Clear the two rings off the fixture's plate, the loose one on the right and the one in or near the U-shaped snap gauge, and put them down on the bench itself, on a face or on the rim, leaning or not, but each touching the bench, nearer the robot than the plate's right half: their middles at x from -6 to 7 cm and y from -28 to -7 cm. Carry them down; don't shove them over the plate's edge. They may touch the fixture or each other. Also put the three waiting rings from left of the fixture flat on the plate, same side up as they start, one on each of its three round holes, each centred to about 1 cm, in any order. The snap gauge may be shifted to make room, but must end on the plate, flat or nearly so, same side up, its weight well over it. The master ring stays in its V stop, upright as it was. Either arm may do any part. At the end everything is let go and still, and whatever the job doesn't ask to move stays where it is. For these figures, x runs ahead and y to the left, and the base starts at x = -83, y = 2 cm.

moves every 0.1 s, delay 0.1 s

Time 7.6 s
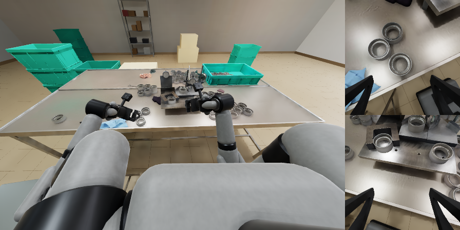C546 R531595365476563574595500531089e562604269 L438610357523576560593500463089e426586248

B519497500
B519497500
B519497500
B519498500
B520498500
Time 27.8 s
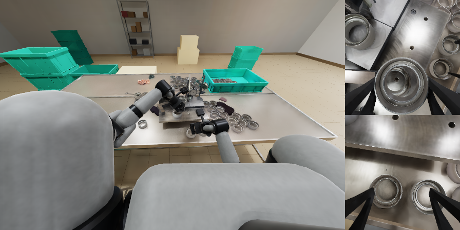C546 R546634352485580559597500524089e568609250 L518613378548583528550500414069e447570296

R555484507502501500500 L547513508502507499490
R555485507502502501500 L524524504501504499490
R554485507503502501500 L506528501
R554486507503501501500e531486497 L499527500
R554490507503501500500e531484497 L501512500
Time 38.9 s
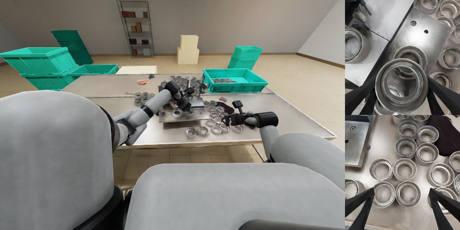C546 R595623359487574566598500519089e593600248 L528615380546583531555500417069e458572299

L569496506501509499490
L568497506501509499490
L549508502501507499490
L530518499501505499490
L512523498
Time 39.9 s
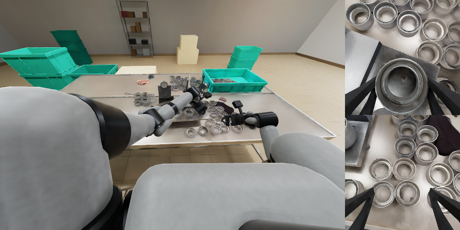C546 R595623359487574566598500519089e593600248 L556625383551583524543500410069e481566305

L503499500
L503498499
L502499499
hold
hold
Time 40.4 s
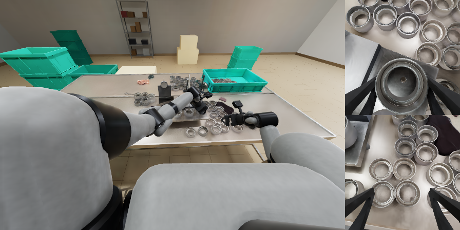C546 R595623359487574566598500519089e593600248 L557625383551582524543500410069e482567304

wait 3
L501503499
L500507498
L500508498
L499508499
L499505500500499501515
L500502500500500501514
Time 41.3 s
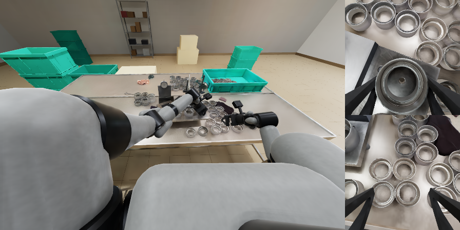C546 R595623359487574566598500519089e593600248 L557627383551582525543500410070e482568304

L499502499500500501512
L497503499
L496504499
L497503499
L497503499
L498502499
hold
L497489499
L496478498
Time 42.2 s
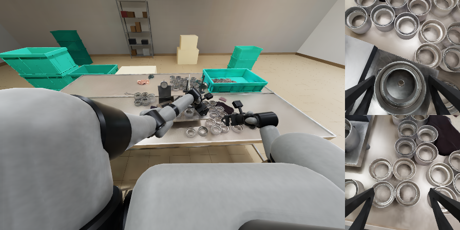C546 R595623359487574566598500519089e593600248 L558626382551582525543501410082e481568304

L492471497500499499500
L489471495501498498500
L471480484502494497507
L455487475503490495507
L443496468503487494505
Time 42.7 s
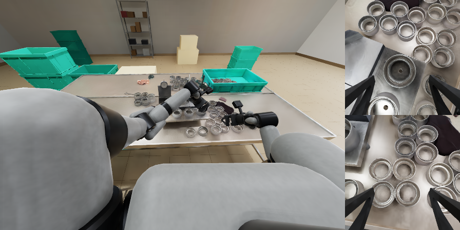C546 R595623359487574566598500519089e593600248 L552612377554579530547502412086e471572301

L438498468502485494500
L444495465502487494500
L447493465503488494500
L460496472502491495500
L469501480501493497500
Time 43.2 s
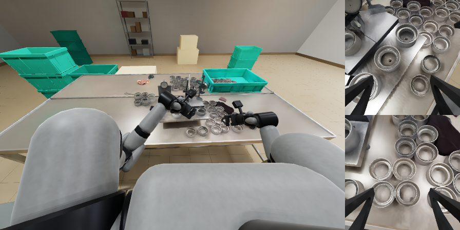C546 R595623359487574566598500519089e593600248 L523606361553569549566502425089e451591280

L485502489499496498500
L495499496e494498497
Le495495502
L497499503
L498498502
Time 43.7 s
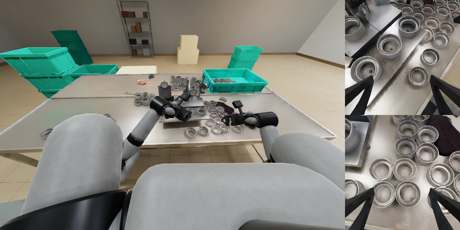C546 R595623359487574566598500519089e593600248 L521607357554569549568499427089e447594274

L498498502
L499498502
hold
hold
hold
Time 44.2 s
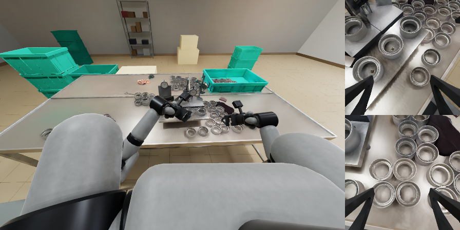C546 R595623359487574566598500519089e593600248 L520607358553569550569500427089e447594274

hold
hold
hold
hold
hold
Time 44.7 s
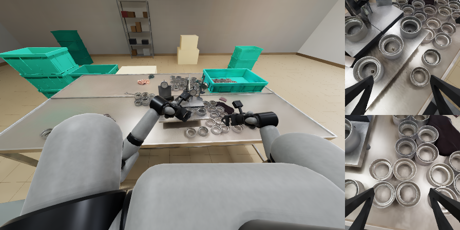C546 R595623359487574566598500519089e593600248 L520607358553569550569500427089e447594275

hold
hold
hold
hold
hold
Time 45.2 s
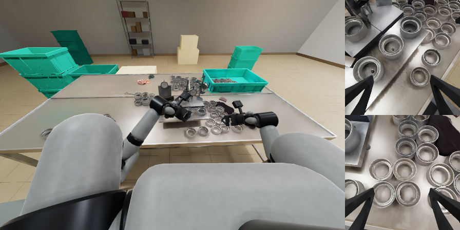C546 R595623359487574566598500519089e593600248 L520607358553569550569500427089e447594275

done
